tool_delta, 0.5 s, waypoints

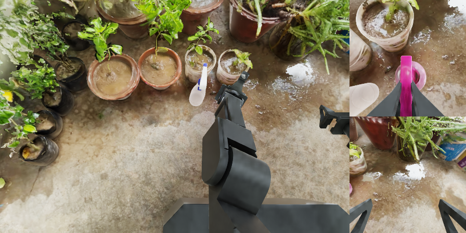R 562 642 220, 9 55 83, 99 -13 -3, 99. L 256 784 329, 32 77 55, 86 0 -50, 12. Base. Camera 950, 3 96 28, 100 -3 0

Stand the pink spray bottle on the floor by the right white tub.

R500500500500502500501 L502516507498501501488 B500500500
